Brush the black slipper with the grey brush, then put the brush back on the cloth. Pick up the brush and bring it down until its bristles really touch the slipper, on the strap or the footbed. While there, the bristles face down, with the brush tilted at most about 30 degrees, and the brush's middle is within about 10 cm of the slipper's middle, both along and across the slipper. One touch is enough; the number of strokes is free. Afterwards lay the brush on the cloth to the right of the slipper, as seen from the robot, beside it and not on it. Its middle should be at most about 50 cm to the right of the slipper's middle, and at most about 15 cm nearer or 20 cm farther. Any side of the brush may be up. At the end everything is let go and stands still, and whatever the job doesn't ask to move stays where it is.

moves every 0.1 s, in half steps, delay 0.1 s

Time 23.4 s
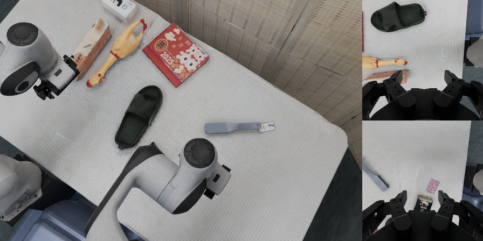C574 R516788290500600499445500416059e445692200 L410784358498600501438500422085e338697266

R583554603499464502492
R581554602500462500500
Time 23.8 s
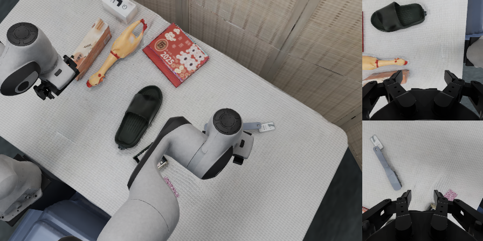C574 R534800311501600499470499405046e465690226 L410784358498600501438500422085e338697266

R580568600501464502500
R578574597501468502500
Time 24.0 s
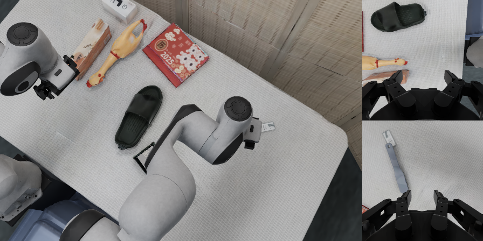C574 R542808321500600499483499401046e473694238 L410784358498600501438500422085e338697266

R573578594500470500500
R560584582500480500500
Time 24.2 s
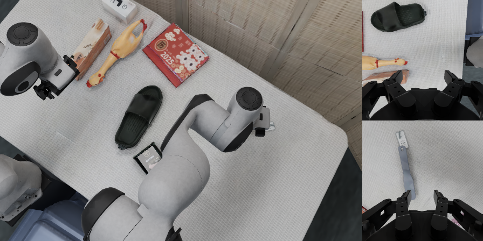C574 R549816331500600500495500400046e481700248 L410784358498600501438500422085e338697266

R553584569500488500500
R534566543501494502500
